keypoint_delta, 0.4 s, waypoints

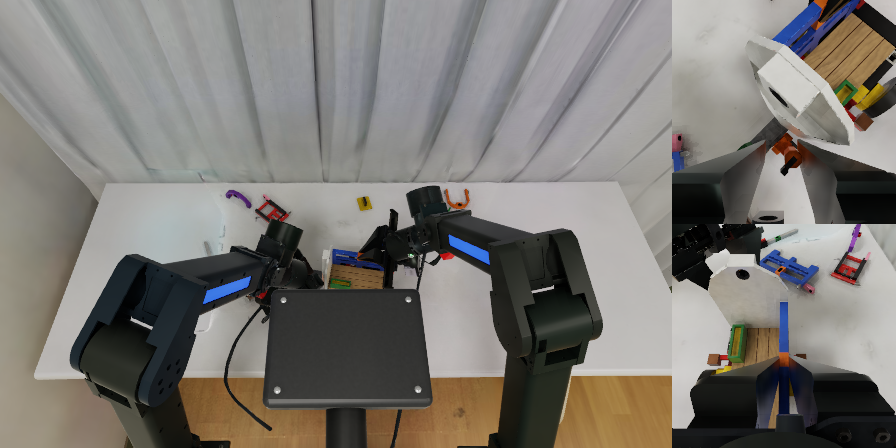R 55 731 370, -70 70 11, 16 1 99, 8. L -43 764 335, 40 87 29, 58 1 -82, 26. Camera 852, 0 85 52, 100 0 0

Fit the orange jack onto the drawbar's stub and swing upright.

R500500502504503509502502493 L491475490498502497496498506
